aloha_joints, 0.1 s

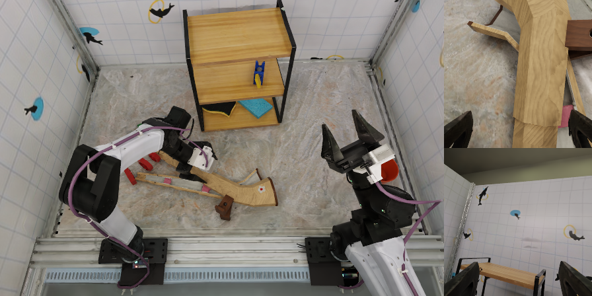R joints 15 15 20 33 -13 -1, 175 -219 420, 69 41 60, 40 -90 17, 66. L joints -26 94 57 -44 40 89, 230 80 89, -15 -63 -76, -90 40 -16, 79. Camera -179 5 951, 49 3 -87, 0 -100 -4
[-0.450, 1.637, 0.995, -0.761, 0.689, 1.559, 0.83, 0.263, 0.261, 0.340, 0.583, -0.228, -0.022, 0.69]

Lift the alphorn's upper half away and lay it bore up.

[-0.449, 1.631, 1.018, -0.841, 0.712, 1.582, 0.84, 0.263, 0.261, 0.340, 0.583, -0.228, -0.022, 0.69]
